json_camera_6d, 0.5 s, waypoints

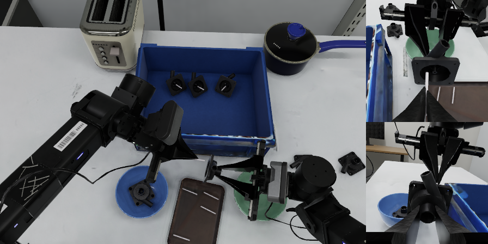R 84 110 633, -98 -17 11, 20 -92 32, 18. L 16 74 625, 79 44 43, -24 86 -45, 1. Camera 776, 0 -44 -90
{"right": {"position": [0.084, 0.110, 0.633], "rotation": [-0.050, -0.339, -0.940, 0.201, -0.925, 0.323], "gripper": 0.018}, "left": {"position": [0.016, 0.074, 0.625], "rotation": [0.569, -0.256, -0.782, -0.235, 0.860, -0.453], "gripper": 0.001}}

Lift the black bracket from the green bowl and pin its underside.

{"right": {"position": [0.084, 0.111, 0.634], "rotation": [-0.056, -0.336, -0.940, 0.199, -0.927, 0.319], "gripper": 0.000}, "left": {"position": [0.012, 0.086, 0.631], "rotation": [0.731, -0.157, -0.664, -0.224, 0.864, -0.450], "gripper": 0.000}}
